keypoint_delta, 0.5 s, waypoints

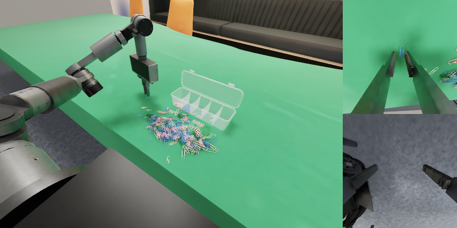R 365 945 -195, 10 99 5, 84 -6 -53, 92. L -124 422 628, 0 100 -1, 64 0 -77, 18. Base. Head 35 42. Camera 447, 0 67 74, 100 0 0

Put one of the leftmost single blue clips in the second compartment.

R500500500 L504513499497501503503501497 E500500
